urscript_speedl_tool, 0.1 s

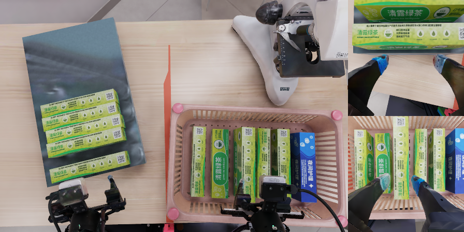R 185 590 -82, 4 83 56, 100 -1 -5, 41. L -196 612 -82, -16 77 61, 97 1 23, 80. Camera 714, 0 99 13, 100 0 0

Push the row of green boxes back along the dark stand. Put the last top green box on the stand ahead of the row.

speedl(in_tool([-0.052, 0.001, 0.074, 0.00, 0.00, 0.00]), a=5) # right
rq_move(143) # right
speedl(in_tool([0.054, -0.002, 0.070, 0.00, 0.00, 0.00]), a=5) # left
rq_move(35) # left
